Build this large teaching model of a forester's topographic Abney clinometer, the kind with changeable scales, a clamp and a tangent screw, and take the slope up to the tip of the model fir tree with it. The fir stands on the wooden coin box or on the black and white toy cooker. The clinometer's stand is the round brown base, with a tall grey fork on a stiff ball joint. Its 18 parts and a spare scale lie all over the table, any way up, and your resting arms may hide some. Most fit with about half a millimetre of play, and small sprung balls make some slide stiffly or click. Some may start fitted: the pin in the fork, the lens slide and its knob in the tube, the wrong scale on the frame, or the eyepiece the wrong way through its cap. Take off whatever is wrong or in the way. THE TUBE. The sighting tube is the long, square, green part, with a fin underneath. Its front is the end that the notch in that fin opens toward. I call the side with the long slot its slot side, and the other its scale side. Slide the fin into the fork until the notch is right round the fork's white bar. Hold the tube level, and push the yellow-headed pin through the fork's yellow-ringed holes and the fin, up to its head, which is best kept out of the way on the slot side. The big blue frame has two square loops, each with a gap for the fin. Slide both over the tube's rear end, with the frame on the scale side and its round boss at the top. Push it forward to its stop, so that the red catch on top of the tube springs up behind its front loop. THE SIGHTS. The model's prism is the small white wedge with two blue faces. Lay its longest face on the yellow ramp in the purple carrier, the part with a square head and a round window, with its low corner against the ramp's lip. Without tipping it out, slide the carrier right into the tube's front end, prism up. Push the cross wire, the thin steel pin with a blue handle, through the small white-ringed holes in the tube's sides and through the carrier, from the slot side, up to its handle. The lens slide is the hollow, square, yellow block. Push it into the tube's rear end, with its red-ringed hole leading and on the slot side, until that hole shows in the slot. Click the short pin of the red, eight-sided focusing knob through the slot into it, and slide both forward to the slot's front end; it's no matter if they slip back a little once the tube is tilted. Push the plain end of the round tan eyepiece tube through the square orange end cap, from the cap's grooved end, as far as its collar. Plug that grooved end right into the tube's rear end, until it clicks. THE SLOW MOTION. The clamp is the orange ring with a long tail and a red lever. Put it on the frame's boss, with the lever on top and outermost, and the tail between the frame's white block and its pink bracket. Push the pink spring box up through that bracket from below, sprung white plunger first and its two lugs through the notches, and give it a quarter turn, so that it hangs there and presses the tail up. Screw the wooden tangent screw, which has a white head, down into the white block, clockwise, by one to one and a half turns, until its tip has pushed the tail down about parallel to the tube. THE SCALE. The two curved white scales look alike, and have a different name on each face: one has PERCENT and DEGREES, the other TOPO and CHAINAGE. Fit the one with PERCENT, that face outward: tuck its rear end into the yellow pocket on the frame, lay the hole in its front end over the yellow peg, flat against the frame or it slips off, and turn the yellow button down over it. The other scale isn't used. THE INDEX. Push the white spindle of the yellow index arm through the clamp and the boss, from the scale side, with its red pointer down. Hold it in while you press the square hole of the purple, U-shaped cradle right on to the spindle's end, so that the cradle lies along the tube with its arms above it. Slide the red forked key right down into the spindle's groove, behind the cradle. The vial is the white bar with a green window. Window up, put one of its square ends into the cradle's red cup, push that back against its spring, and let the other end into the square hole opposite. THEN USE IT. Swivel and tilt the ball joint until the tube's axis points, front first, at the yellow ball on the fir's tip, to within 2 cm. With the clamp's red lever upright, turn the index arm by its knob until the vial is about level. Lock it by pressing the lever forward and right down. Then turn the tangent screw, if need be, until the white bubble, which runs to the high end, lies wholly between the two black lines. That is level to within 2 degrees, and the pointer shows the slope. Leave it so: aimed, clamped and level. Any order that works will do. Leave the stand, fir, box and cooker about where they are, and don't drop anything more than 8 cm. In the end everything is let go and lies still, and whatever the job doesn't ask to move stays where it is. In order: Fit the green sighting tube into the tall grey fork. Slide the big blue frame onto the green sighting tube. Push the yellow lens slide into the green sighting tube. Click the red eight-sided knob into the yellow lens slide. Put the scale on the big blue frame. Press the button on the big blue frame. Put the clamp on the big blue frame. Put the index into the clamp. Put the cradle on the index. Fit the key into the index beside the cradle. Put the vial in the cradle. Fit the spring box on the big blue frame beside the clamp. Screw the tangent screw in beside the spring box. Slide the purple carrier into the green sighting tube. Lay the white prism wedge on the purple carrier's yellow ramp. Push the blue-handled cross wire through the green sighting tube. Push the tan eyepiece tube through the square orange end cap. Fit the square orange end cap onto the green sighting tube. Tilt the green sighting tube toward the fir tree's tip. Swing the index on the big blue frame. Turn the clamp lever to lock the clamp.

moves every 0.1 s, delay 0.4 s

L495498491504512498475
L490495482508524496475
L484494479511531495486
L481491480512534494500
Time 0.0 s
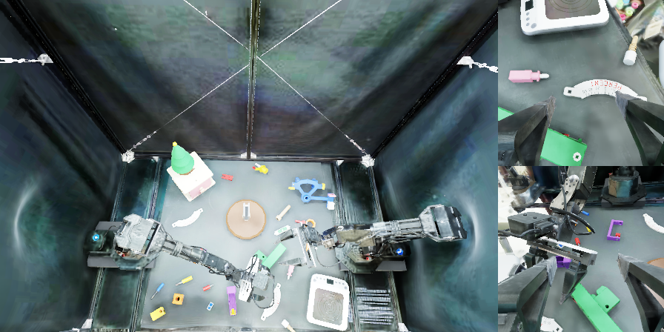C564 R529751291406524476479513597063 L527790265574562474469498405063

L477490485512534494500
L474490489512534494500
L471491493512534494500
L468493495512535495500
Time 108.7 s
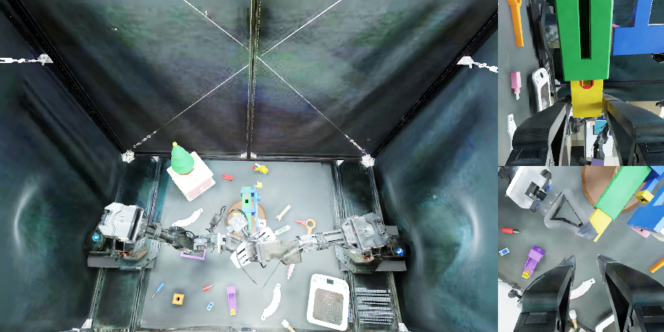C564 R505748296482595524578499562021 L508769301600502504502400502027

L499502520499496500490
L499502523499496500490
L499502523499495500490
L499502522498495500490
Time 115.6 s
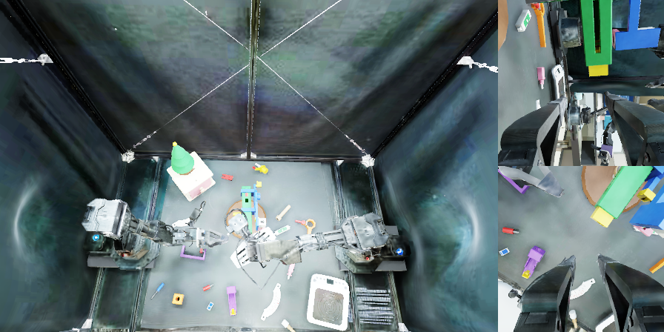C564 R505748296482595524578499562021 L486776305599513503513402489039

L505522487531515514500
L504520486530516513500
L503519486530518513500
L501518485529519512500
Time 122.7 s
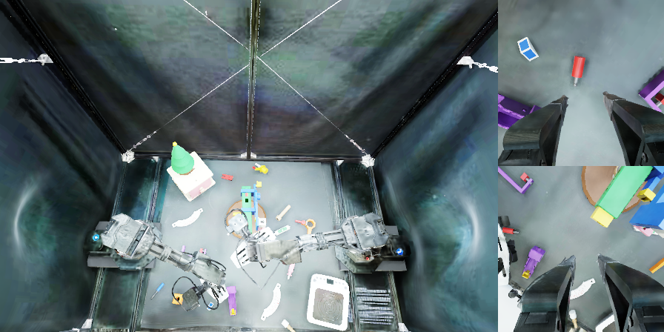C564 R505748296482595524578499562021 L468800270480598499430486570034

L490501504512469487500
L491500503511469486500
L492500502509469484500
L493501501508469483500
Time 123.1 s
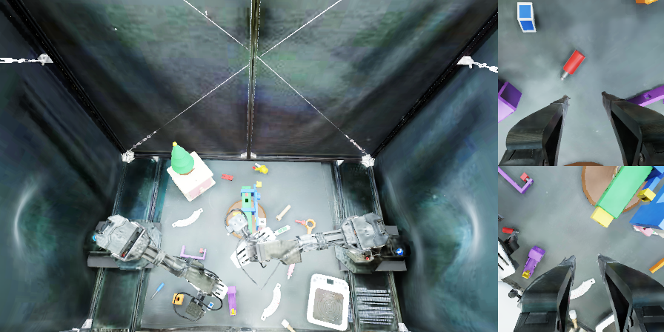C564 R505748296482595524578499562021 L466801272488599511406485531033

L493500500505469482500
L494500500504470482500
L494499498502470481500
L495500498501470480500
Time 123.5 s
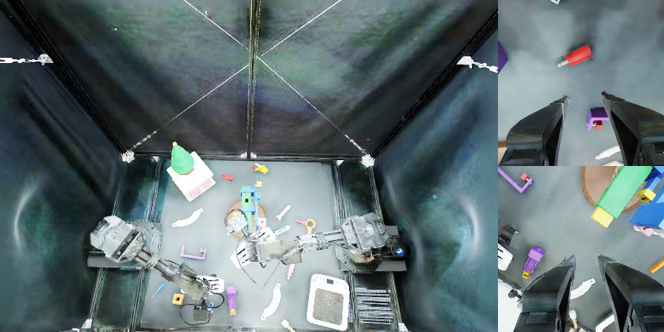C564 R505748296482595524578499562021 L463802274498598521401501486033

L495499496499471479500
L495500495497471479500
L496499493495472478500
L496499492493473478500
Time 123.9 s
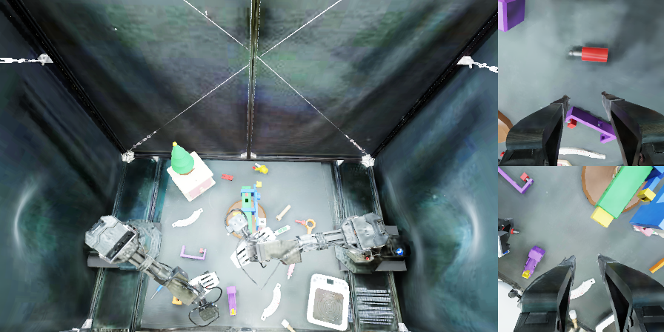C564 R505748296482595524578499562021 L462802274510596527419524447033

L496499492491473479500
L495500491490473479500
L496500489488474479500
L495500488486475479500
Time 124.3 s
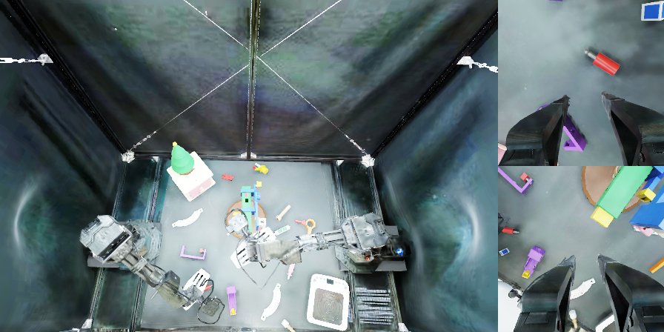C564 R505748296482595524578499562021 L461802272523593530456537418033

L495499487484476480500
L494499487483476481500
L494499487483479484500
L493499488483482486500
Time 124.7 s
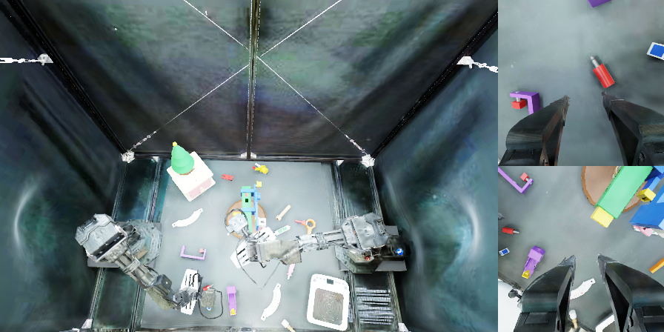C564 R505748296482595524578499562021 L460803269536589528501529404033

L494500492490491492500
L495500496497499496500
L497500500
L497500500
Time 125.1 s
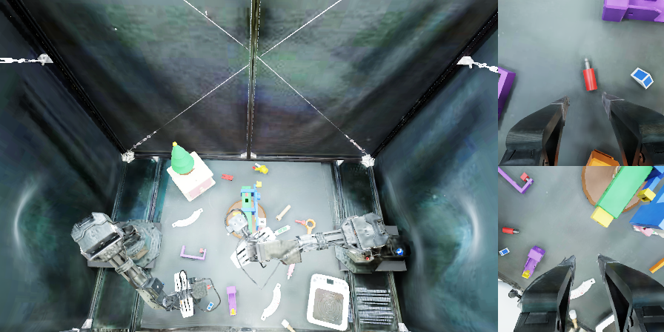C564 R505748296482595524578499562021 L459803264547586522536504407033

L496501500
L496500500
L497501500
hold
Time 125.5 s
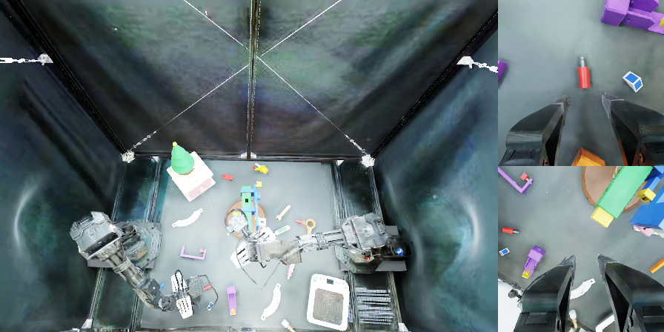C564 R505748296482595524578499562021 L459803263549585521539500408033

hold
hold
hold
L504507500499500501500
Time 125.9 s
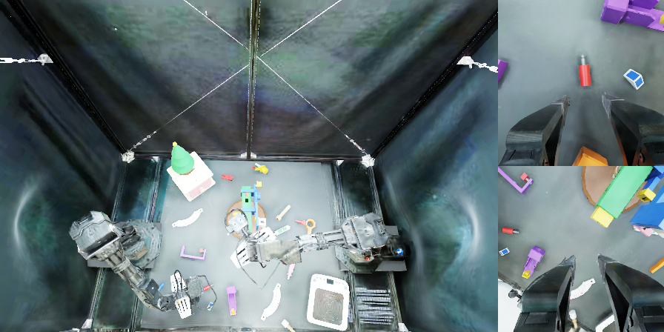C564 R505748296482595524578499562021 L458803264549585520537501407033

L508512502499499502500
L510515504
L511514505
L510512504499499500500
L509510503
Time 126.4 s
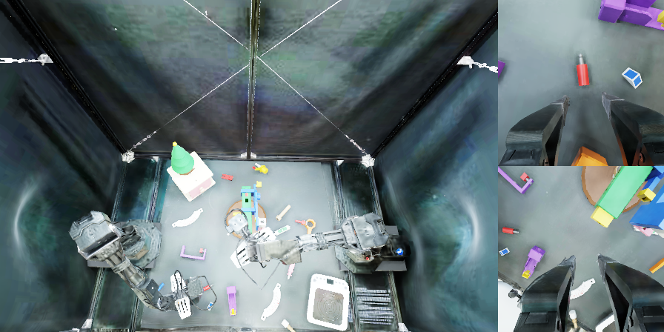C564 R505748296482595524578499562021 L458804263549585519536500407033

L508509504
L505508505
L505508505
L505509505
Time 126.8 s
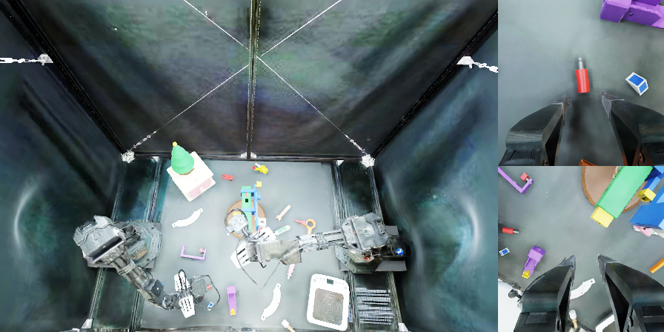C564 R505748296482595524578499562021 L461808263549585518536498407033

L504509506
L504506504
L502505505
L502503505
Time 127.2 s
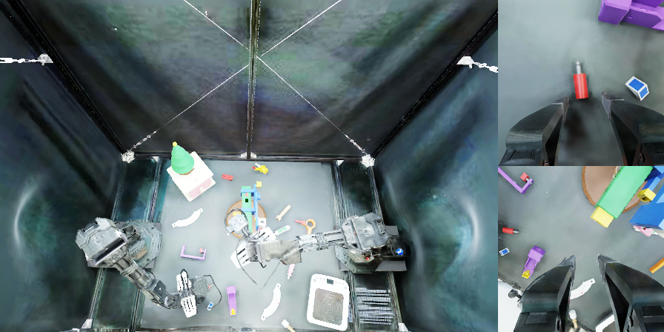C564 R505748296482595524578499562021 L462810264549585517536498407033

L502503504
L502503504500498501492
L502503505501498501492
L502502503501499501495
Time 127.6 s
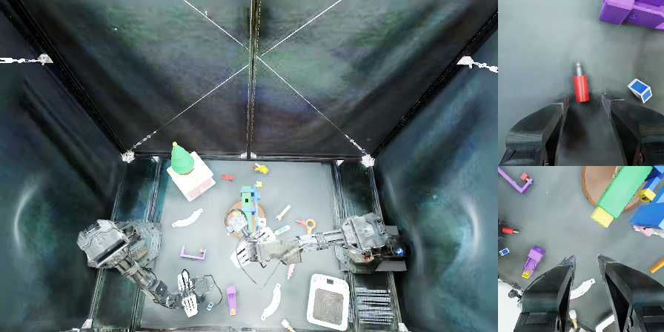C564 R505748296482595524578499562021 L462811264549585517536498407033

L501501501
L501499499
L502498499
L502498498499500499487
L502499499499500499487
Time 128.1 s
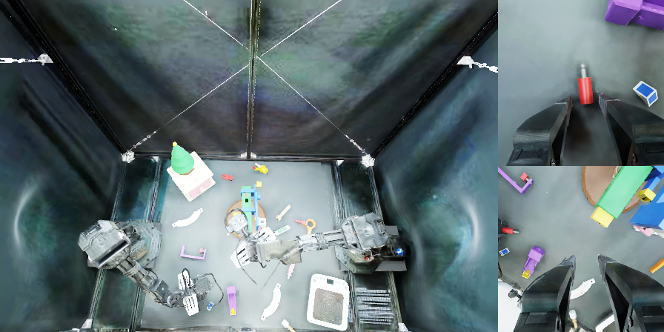C564 R505748296482595524578499562021 L462812265548586519537500407025

L501499499500500500492
hold
hold
hold
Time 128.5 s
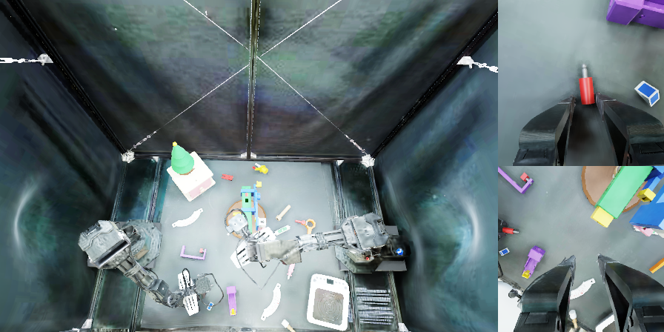C564 R505748296482595524578499562021 L462812265548586519537500407014

L500499500500500500487
L500499500500500500487
L500500500500500500488
L501500499500500499488
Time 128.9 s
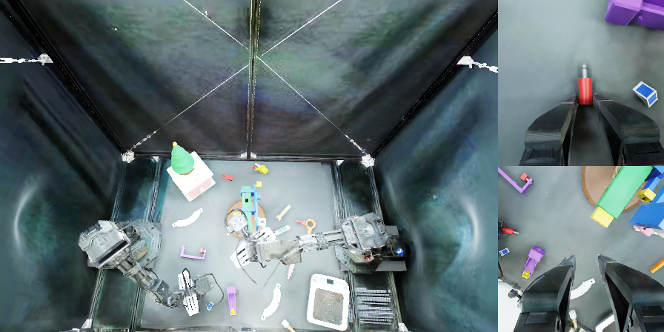C564 R505748296482595524578499562021 L462811265548586519537500407013

L501500500500500500488
hold
hold
hold
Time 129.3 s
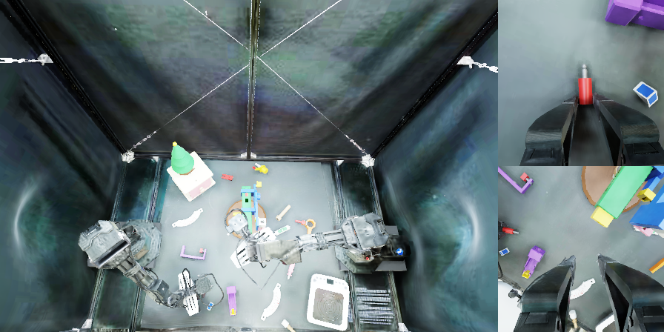C564 R505748296482595524578499562021 L462811265548586519537500407013

hold
hold
hold
hold
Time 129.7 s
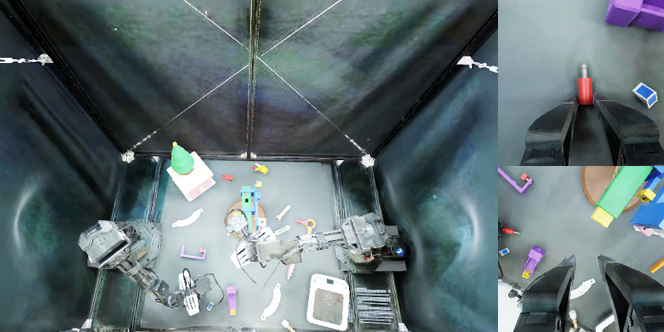C564 R505748296482595524578499562021 L463811265548586519538500407013

R501505501504495497500 L499491500
R501511502509490494500 L500482500
R501515502513487492500 L504472509500499501490
R503518499514485491500 L509467518500499502490
R503513497509490493500 L508476515
R502511498508492494500 L508480520499498501490
R502511501508492494500 L508480524500500503490
R502512501509491493500 L511477532500499504490
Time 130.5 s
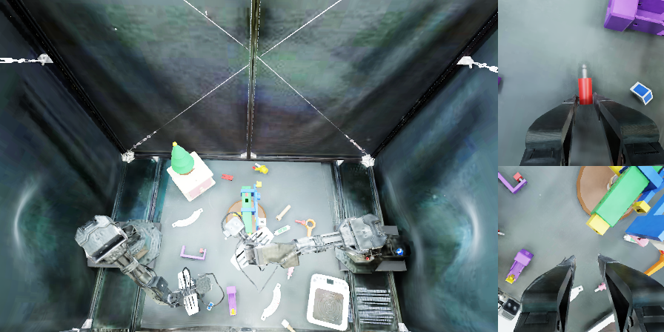C564 R505751298484593534569486571021 L464804268546587520536502407013

R502509499506493495500 L508484523499498502490
R502509499506493495500 L506483522498499502490
R502509500508492494500 L505480524499502503490
R501511500509491493500 L508475532498501503490
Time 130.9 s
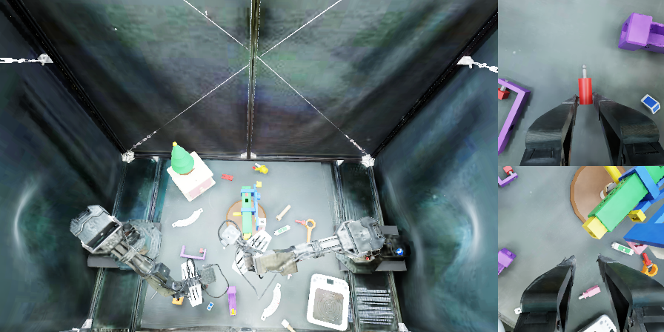C564 R505753298486590541561475576021 L466798276542589521536505407013

R501509498507493495500 L506483522
R502508498507493494500 L510483519496503501490
R502509500509491493500 L515482520495508502490
R502509500509491493500 L517481522495505502490
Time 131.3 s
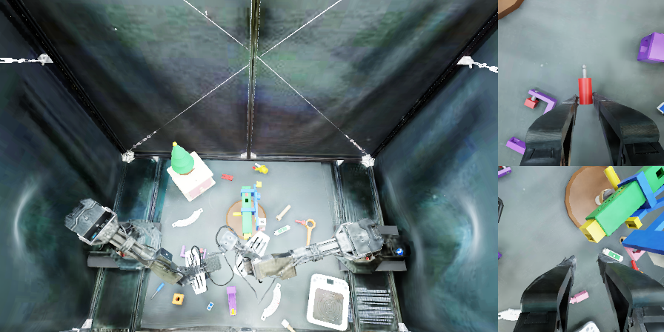C564 R505755299487587547552466578021 L468792286538591519534506406013

R502509498509491493500 L519479523495505499490
R501509499510490492500 L520477522494508497490
R501508499509490492500 L521477522494507496490
R501507499510490492500 L522475525495506495490
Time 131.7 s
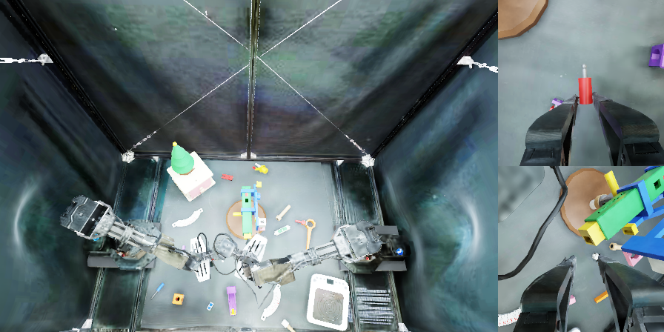C564 R505757299488584553542456579021 L472787294535593514528504404013

R501507498510491492500 L522473525496508493490
R501507498509491493500 L520474523496507492490
R501506498510491493500 L517475522497505492490
R501506498510491493500 L516477518498504492490
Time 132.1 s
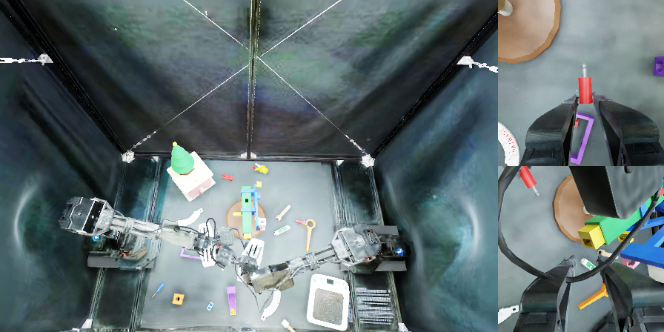C564 R504758299487579560528445579021 L478781303537593505517499401013

R501506498509492493500 L514479514499504492490
R501505498506494495500 L511483509499503494490
R501505498507494494500 L512486506499502495490
R501504498508493494500 L512488505499501496490
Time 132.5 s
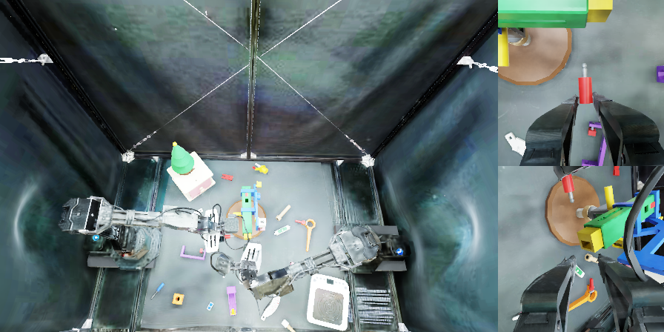C564 R504760299487573567515435574021 L483775311543590499507495400013

R501504497508493494500 L513490504500501496490
R501503497507494495500 L512493503500501497490
R501503497505496496500 L509495502
R501503497507494494500 L507496501
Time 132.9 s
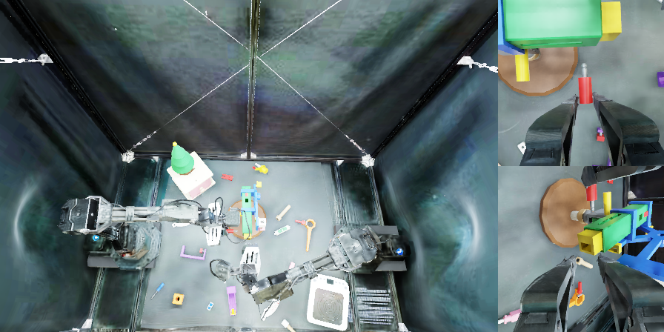C564 R504761298485569571505429570021 L486771315547588497504495400013

R500504496511490491500 L505497500
R499505493514487489500 L504498499
R500505492515487489500 L504497499
R501503495510492493500 L504497499
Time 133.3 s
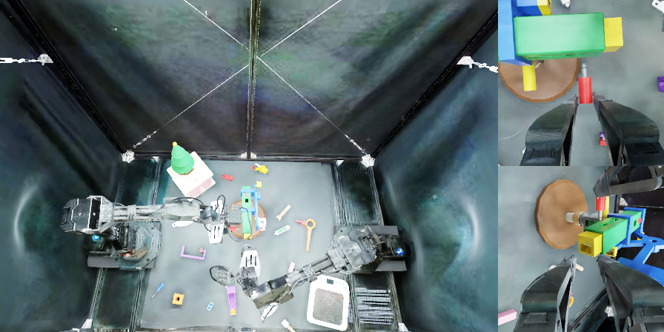C564 R503761298484565575497424565021 L488770316548588497503495400013

R501502497505497497500 L504497499
R502502500 L502498499
L501500499
hold
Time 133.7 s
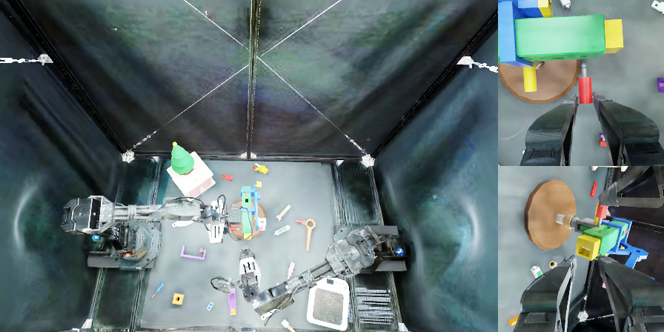C564 R502762296480555581480417552021 L489769316548587497503495400013

hold
hold
hold
hold
hold
